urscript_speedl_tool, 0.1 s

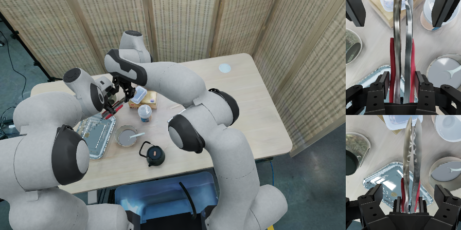R -261 900 600, -31 91 -29, 69 1 -72, 70. L -315 932 543, 15 98 14, 70 0 -72, 35. Camera 1096, -1 88 48, 100 1 0

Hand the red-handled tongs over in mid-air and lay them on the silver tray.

speedl(in_tool([0.000, -0.005, -0.120, 0.00, 0.00, 0.00]), a=5) # right
rq_move(44) # right
speedl(in_tool([0.000, 0.000, 0.000, 0.00, 0.00, 0.00]), a=5) # left
rq_move(255) # left
